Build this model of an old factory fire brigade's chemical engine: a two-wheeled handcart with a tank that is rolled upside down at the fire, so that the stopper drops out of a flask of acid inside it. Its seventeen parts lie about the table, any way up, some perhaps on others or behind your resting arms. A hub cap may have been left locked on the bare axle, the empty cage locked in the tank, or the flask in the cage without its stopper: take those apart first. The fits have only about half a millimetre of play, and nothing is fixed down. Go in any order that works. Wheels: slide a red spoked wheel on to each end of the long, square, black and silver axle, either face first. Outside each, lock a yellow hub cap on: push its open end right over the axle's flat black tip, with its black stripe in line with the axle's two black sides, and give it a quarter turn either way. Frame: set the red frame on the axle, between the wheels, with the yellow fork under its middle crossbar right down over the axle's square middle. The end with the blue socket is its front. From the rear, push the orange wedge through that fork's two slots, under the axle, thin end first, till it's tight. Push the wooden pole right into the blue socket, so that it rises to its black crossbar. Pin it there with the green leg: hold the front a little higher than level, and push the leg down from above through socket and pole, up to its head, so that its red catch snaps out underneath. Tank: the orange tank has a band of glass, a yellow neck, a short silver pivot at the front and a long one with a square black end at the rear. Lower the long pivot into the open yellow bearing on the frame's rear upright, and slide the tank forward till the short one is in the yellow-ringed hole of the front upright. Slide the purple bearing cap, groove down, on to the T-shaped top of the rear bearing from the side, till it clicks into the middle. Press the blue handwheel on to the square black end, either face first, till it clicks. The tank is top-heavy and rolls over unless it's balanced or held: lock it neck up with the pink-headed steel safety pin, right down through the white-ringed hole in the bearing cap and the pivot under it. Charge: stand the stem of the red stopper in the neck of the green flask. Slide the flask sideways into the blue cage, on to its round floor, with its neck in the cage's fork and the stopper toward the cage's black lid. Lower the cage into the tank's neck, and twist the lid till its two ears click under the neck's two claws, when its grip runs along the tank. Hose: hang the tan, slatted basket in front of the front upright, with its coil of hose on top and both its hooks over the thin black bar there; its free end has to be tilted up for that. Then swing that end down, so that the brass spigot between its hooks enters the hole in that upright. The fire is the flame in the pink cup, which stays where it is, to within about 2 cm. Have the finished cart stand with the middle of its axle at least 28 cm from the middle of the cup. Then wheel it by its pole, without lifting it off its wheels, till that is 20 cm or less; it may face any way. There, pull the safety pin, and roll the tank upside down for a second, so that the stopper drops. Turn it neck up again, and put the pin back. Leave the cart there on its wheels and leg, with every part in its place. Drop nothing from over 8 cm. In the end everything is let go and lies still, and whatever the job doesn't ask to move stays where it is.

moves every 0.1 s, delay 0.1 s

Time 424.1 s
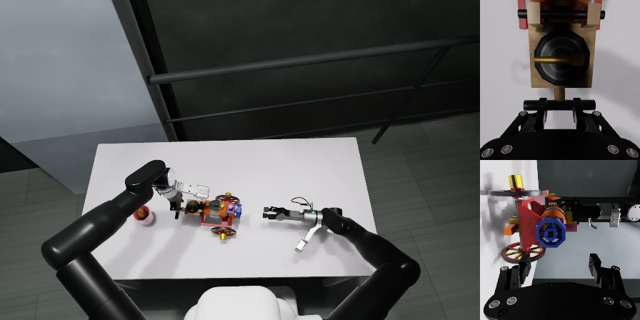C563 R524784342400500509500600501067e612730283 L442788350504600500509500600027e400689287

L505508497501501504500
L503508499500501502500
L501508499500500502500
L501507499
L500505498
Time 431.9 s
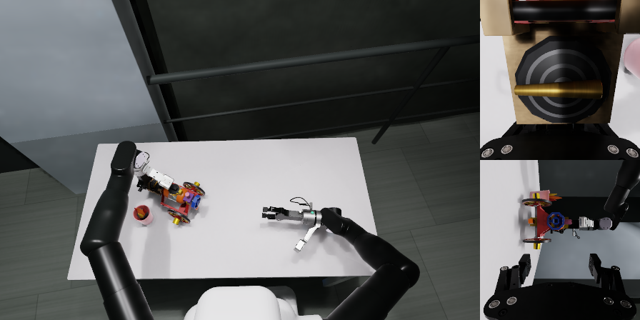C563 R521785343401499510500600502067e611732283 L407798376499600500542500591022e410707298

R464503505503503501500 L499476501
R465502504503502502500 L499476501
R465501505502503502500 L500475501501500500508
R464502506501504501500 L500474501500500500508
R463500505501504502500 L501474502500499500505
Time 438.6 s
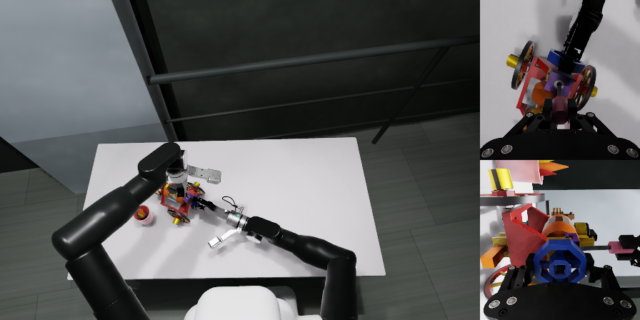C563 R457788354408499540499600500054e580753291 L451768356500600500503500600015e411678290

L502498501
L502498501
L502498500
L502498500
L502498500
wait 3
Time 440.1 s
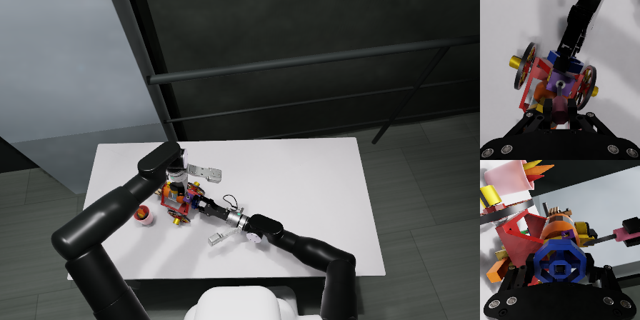C563 R457788355409499540485594470054e579755289 L451767357501600500503500600015e411678290

R499500499483500508490
R500499499483500508490
R500499499482500509490
R499500499482499509490
R499500499483499508490
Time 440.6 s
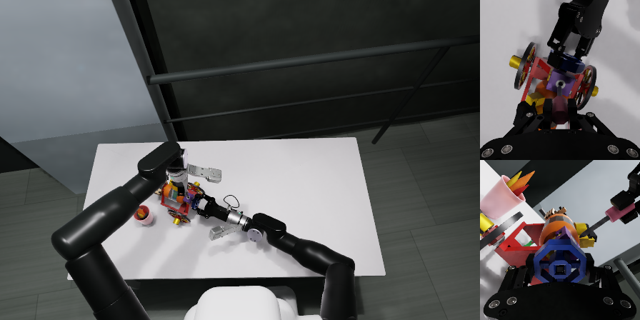C563 R457788354409499540473576441054e579758287 L451767357501600500503500600015e411678290

R499499500483500508490
R500499500483500509490
R499500499483500509490
R499500499483500508490
R500500499483500508490
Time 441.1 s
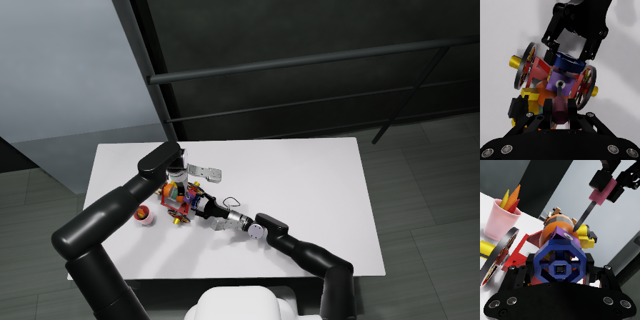C563 R457788355409499541464550421054e578760284 L451767357501600500503500600015e411678290

R500500499483500509490
R499500499483500509490
R499500499482500508490
R500499500482500508490
R500500499483499508490e496508490
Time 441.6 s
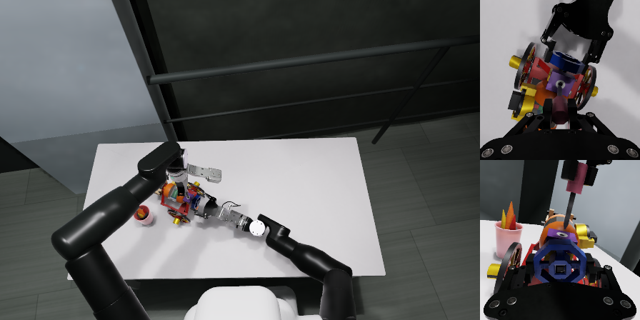C563 R457788355409499541459516410054e577762282 L451767357501600500503500600015e411678290

R499500499483500509490e495509490
R500500500482501509490
R499500499483500508490
R500500499483500508490
R500500499483500509490
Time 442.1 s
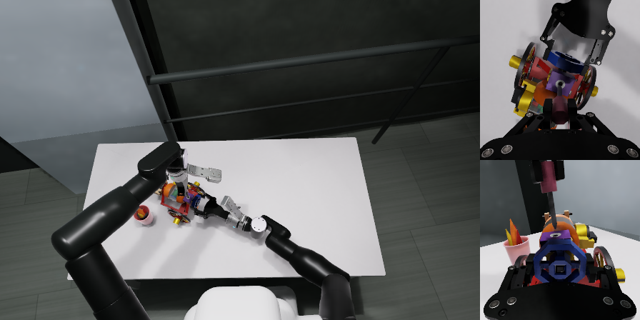C563 R457788355409499541460481411054e576765278 L451767357501600500503500600015e411678290

R499500499483500509490
R499500499482500509490
R499500499482499508490
R500500499483499508490
R500500499483500508490
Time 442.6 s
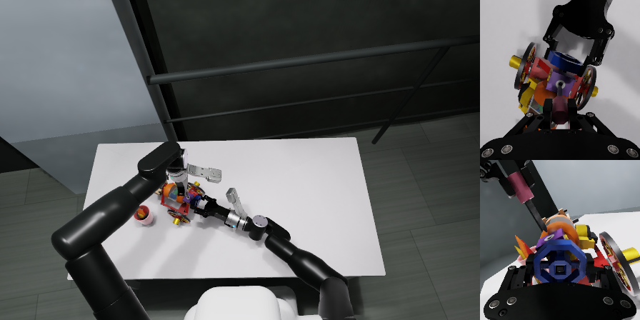C563 R457788355409500541465448422054e575767276 L451767357501600500503500600015e411678290

R500500499483500509490
R499500499483500509490
R499500499483500508490
R499500499482500508490
R500500499482500508490
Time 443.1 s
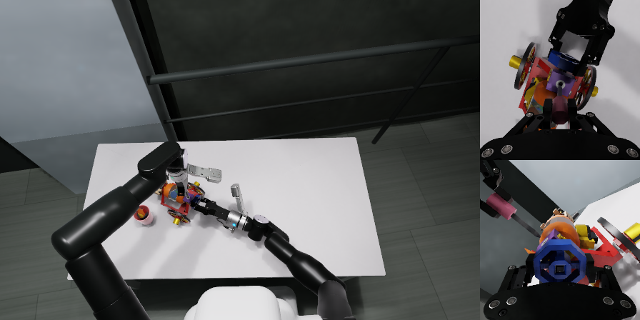C563 R457788355409500541475421444054e573768273 L451767357501600500503500600015e411678290

R500500499483500509490
R499500499483500509490
R499500499483500508490
R499500499483500508490
R499500499482500509490
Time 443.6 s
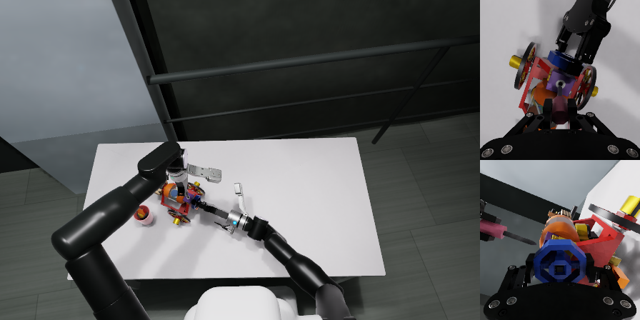C563 R457788355409500541488405472054e571770270 L451767357501600500503500600015e411678290

R499500499482500509490
R499500499483500508490
R500500499483500508490
R500500499490500505490
R499500499497500502490
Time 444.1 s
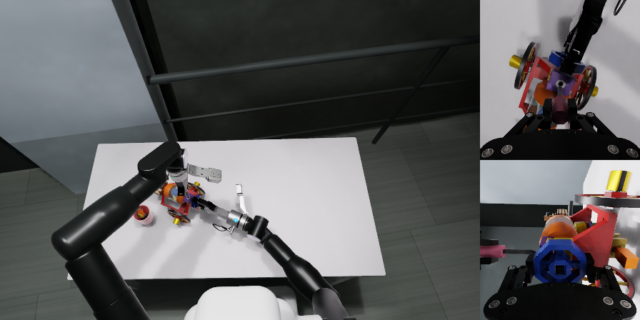C563 R457788355409500541500400500054e568771268 L451767357501600500503500600015e411678290

hold
hold
hold
hold
hold
hold
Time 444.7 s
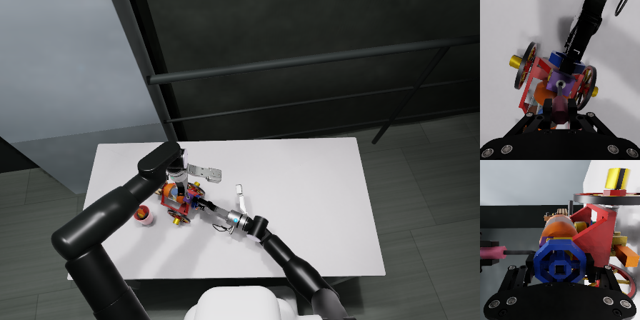C563 R457788354409500541500400501054e568772268 L451767357501600500503500600016e411678290

hold
hold
hold
hold
hold
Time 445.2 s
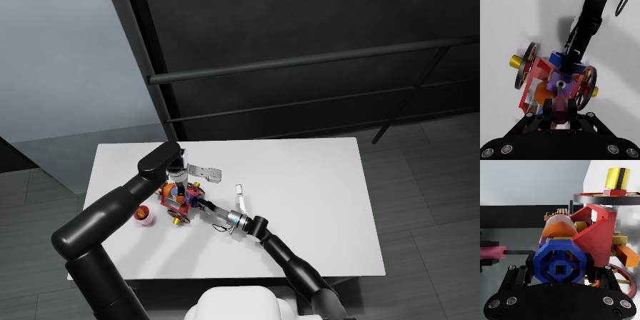C563 R457788354409500541501400501054e568772267 L451767357501600500503500600016e411678290

hold
hold
hold
hold
R500500500508500497490
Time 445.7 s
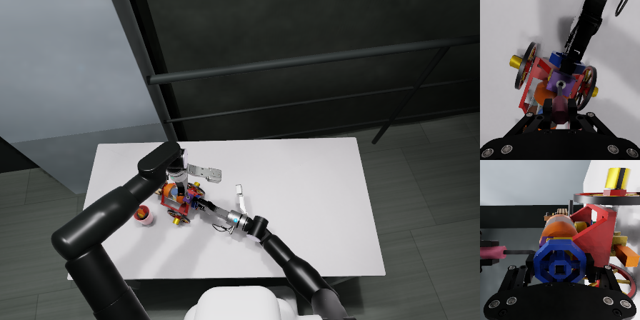C563 R457788354409500541501400501054e568771268 L451767357501600500503500600016e411678290

R500500500515500493490
R500500500517500491490
R500500500518500491490
R500500500518500491490
R500500500518500491490
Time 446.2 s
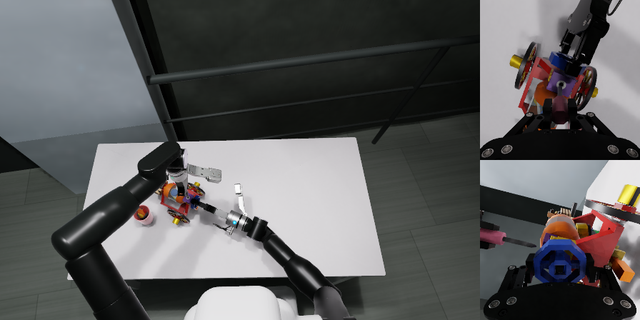C563 R457788354409499541488405472054e570770270 L451767357501600500503500600016e411678290

R501500500518500491490
R501500500518499491490
R500500500517499491490
R500500500518500491490
R501499500518500492490
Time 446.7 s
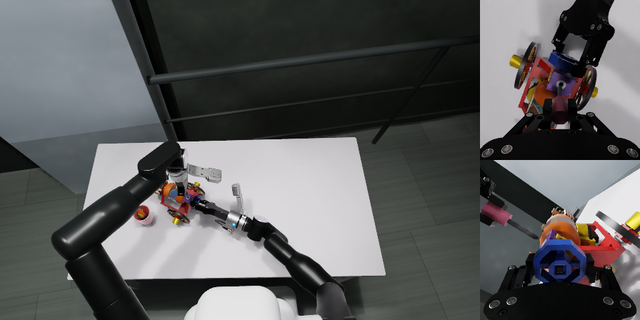C563 R457788354409499541476419446054e572769272 L451767357501600500503500600016e411678290

R501500500518500492490
R500500500518500491490
R500499500518500491490
R501499500518500491490
R501500500518500491490
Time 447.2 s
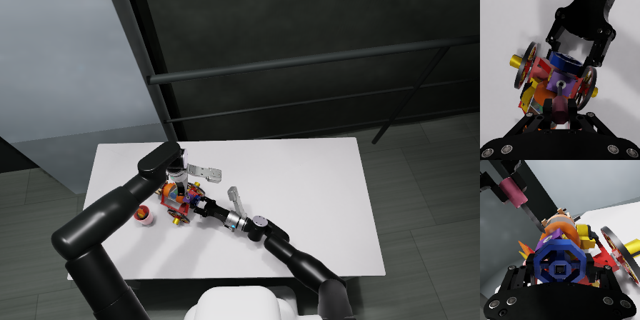C563 R457788354409499542465448422054e574767275 L451767357501600500503500600016e411678290

R500499500518499492490
R500499500518499492490
R501500501518500491490
R501499501518500491490
R501499500518500491490
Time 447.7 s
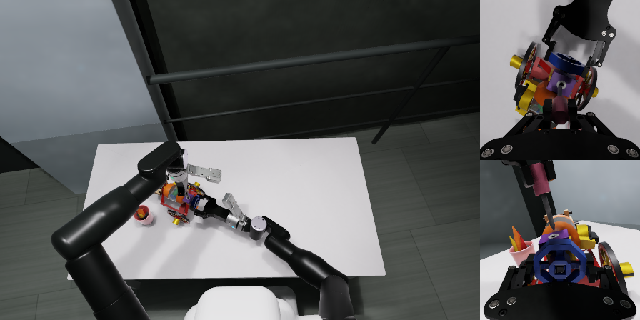C563 R457788354409499541460482410054e575765278 L451767357501600500503500600016e411678290

R501499500518500492490
R501499500518500492490
R500499500518500492490
R500499500518500491490
R501499500518500491490
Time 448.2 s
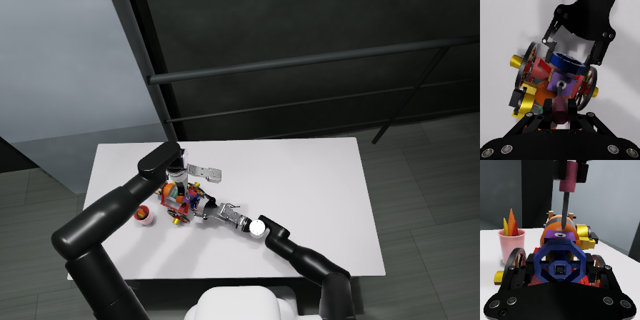C563 R457788354409499541459517410054e577763281 L451767357501600500503500600016e411678290

R501499500518499492490
R500499500518499492490
R500499500518500491490
R501499500518500492490
R501499500517500492490
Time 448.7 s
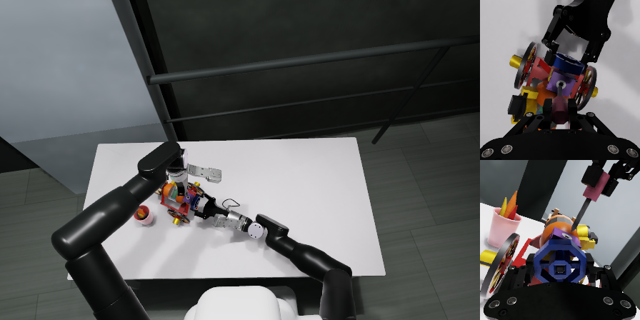C563 R457788354409498541464551422054e577761283 L451767357501600500503500600016e411678290

R501499500517500492490
R500499500518500491490
R500499500518499491490
R501499500518499492490
R501499500518500492490e501499501
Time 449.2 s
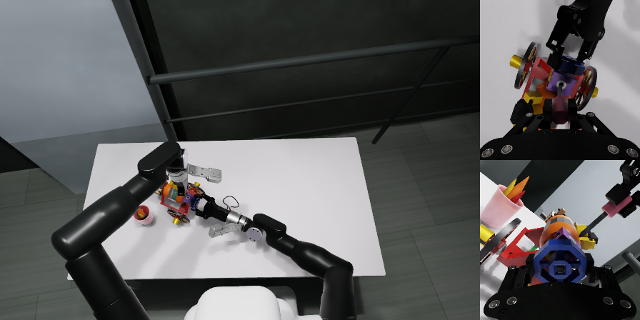C563 R457788354409498541473577443054e578759285 L451767357501600500503500600016e411678290

R501499500518500491490e502499501
R500499500517500492490
R500499500517500492490
R500498500518500492490
R501499499518499492490
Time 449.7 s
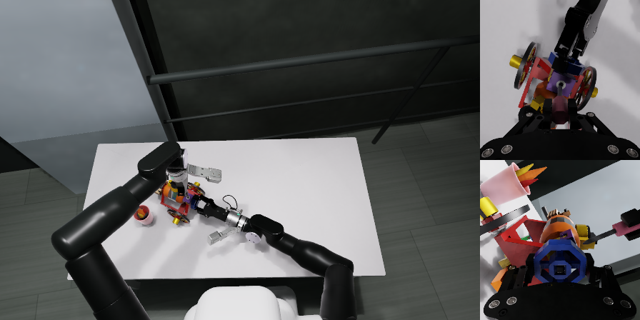C563 R457788354409499541486595471054e578758287 L451767357501600500503500600016e411678290

R501499499518499492490
R501499500518500491490
R500499500518500491490
R500498500510499495490
hold
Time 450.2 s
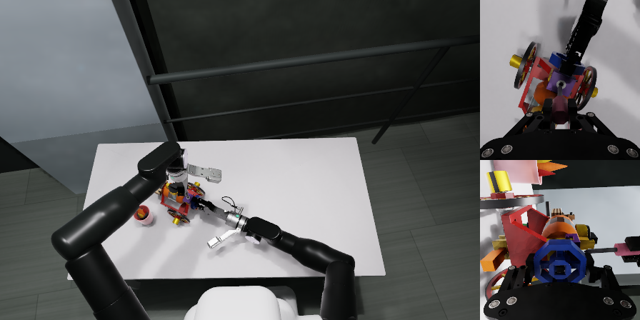C563 R457788354409499540498600499054e579756289 L451767357501600500503500600016e411678290

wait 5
L500503500
L500505499
L500507499
L500507499
L499507500
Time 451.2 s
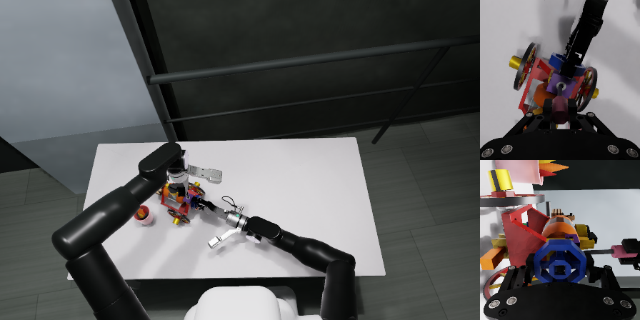C563 R457788354408499540499600499054e579755289 L452768357501600500503500600016e411678290

L499507500
L499507500
L499507500
L499509500
L499510500
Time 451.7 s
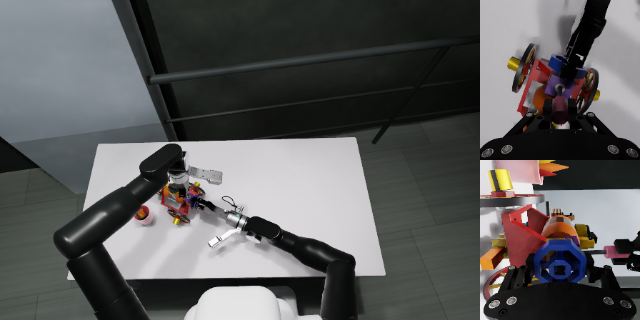C563 R457788354408499540499600499054e579755289 L452771357501600500503500600016e411680291

L499509499
L499508499
L499508499
L499508499
L499509499
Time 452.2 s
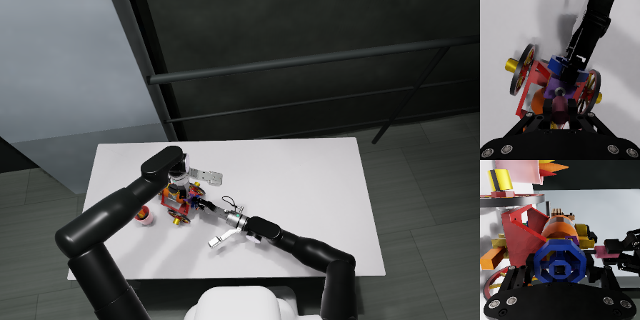C563 R457788354408499540499600499054e579755289 L452774357501600500503500600016e411681292

L499510499
L500509499
L500508499
L499509499
L499509499
